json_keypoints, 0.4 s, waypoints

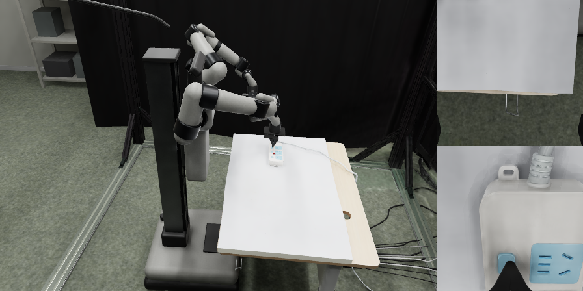R 385 197 44, -1 1 -100, 100 -4 -1, 0. L 272 350 150, 0 -34 -94, -100 0 0, 88. Base. Camera 219 -1312 1066, -6 82 -56, 100 7 0
{"right": {"points": [386.2, 196.1, 164.0, 374.8, 197.1, 44.1, 394.8, 196.4, 43.9]}, "left": {"points": [272.1, 391.5, 262.9, 217.5, 350.5, 150.4, 325.9, 350.5, 149.9]}, "base": [0.0, 0.0, 0.000]}

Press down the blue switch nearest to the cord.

{"right": {"points": [386.6, 195.8, 158.0, 374.4, 197.2, 38.3, 394.4, 196.6, 37.9]}, "left": {"points": [272.3, 391.6, 263.0, 217.1, 350.6, 150.4, 326.7, 350.4, 150.1]}}
